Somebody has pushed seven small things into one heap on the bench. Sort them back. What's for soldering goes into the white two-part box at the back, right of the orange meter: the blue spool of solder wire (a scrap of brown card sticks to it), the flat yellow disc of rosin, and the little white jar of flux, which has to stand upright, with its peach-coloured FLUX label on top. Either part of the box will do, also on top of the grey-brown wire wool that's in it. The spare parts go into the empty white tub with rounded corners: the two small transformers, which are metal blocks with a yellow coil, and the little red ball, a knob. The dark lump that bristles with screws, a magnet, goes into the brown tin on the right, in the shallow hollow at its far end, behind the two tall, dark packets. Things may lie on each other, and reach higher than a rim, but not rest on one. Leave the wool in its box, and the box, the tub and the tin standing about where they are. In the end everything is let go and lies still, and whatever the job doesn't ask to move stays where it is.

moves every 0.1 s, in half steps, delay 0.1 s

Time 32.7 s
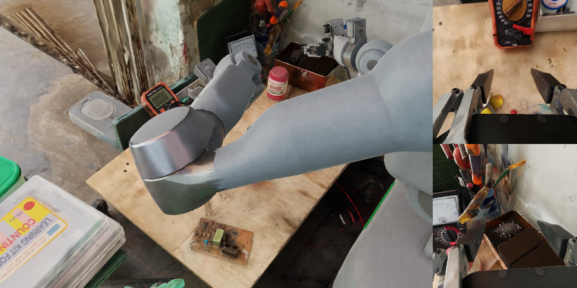C548 R572676513467540586593499536081e675639404 L489696430468591526563500578058e487601328

L538510414493446493500e523542476
L534510425495452493500
L525508434494458495500
L521506452496468496500
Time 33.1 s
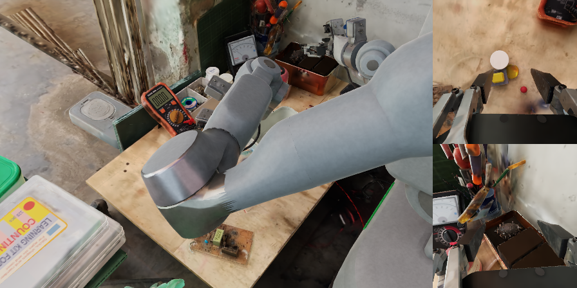C548 R572676513467540586593499536081e675639404 L495699413465593508530504595058e491607324

L514504467498478498500
L506500485500490498500e492488503
Le489484505
L493492505
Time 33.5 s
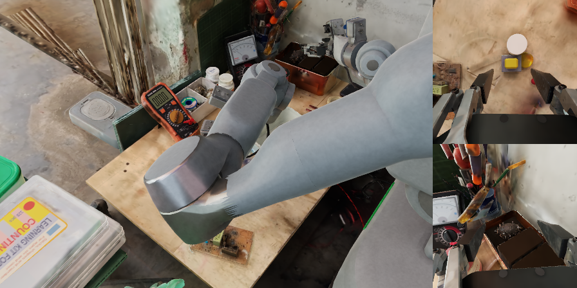C548 R572676513467540586593499536081e675639404 L497700408466594503521505598058e491608323

L497494506
L497496506
L498498504
L498498504
hold
